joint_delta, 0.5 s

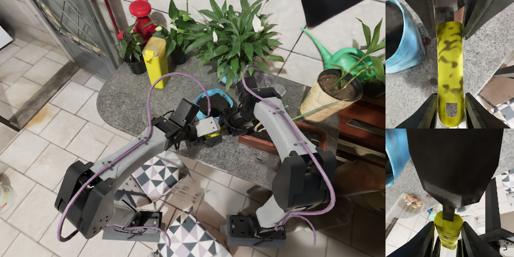R joints 12 101 84 -67 -25 78, 328 -90 172, 3 43 -90, -90 -38 -21, 27. L joints -33 88 63 -32 16 32, 300 -19 166, 29 -52 -81, -92 -37 -9, 27. Camera -15 14 832, 46 1 -89, 4 -100 1

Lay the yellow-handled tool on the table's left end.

R500500500502500501518 L501498499501496495485
